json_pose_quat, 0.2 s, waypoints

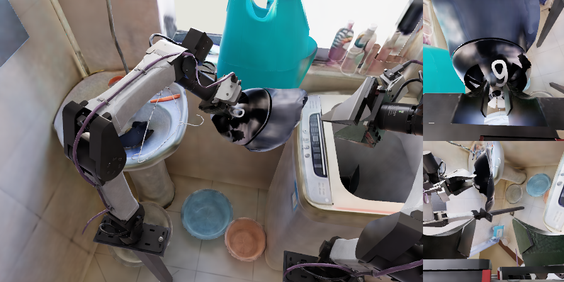R 243 -203 815, 48 73 -49, 16 -62 -77, 77. L 311 40 739, 1 -81 -58, -88 26 -39, 28. Camera -200 -7 1288, 58 12 -80, 19 -98 0
{"right": {"position": [0.243, -0.203, 0.815], "rotation": [0.436, -0.861, 0.040, -0.257], "gripper": 0.077}, "left": {"position": [0.311, 0.040, 0.739], "rotation": [0.230, 0.461, -0.761, 0.394], "gripper": 0.028}}

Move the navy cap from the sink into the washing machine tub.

{"right": {"position": [0.242, -0.204, 0.814], "rotation": [0.436, -0.863, 0.038, -0.253], "gripper": 0.078}, "left": {"position": [0.325, 0.022, 0.762], "rotation": [0.217, 0.413, -0.765, 0.443], "gripper": 0.000}}
